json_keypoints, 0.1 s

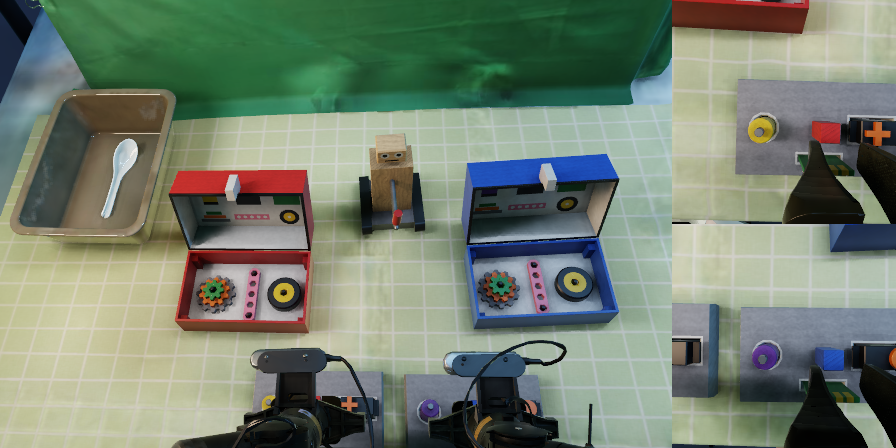R 150 -109 80, 37 1 -93, 3 -100 0, 37. L 147 108 80, 36 -1 -93, 2 -100 2, 34. Camera -2 5 851, 49 10 -87, 5 -100 -8
{"right": {"points": [105.5, -110.0, 191.6, 149.5, -80.5, 80.3, 151.3, -137.1, 80.4]}, "left": {"points": [103.9, 109.4, 192.0, 148.1, 81.5, 80.7, 146.9, 135.2, 79.8]}}

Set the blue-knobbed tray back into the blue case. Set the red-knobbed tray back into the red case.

{"right": {"points": [105.7, -110.1, 191.5, 149.8, -81.2, 80.2, 151.5, -136.8, 80.3]}, "left": {"points": [104.4, 110.3, 192.4, 150.0, 84.2, 81.3, 148.9, 136.9, 81.0]}}
